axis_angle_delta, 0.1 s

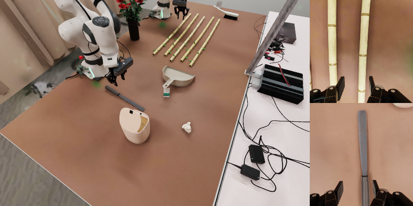R 303 -632 136, 1 1 -100, -12 -99 -1, 59. L 267 349 102, 0 1 -100, -100 -7 -1, 48. Camera 817 -1084 770, -32 52 -79, 87 49 -3

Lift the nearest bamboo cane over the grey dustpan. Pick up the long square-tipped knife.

right position: -0.9 -0.6 -0.7; rotation: -0.39 -0.77 0.50 1.2; gripper: 5.8
left position: -0.7 -0.8 -1.7; rotation: -0.30 0.11 -0.95 2.1; gripper: 4.8
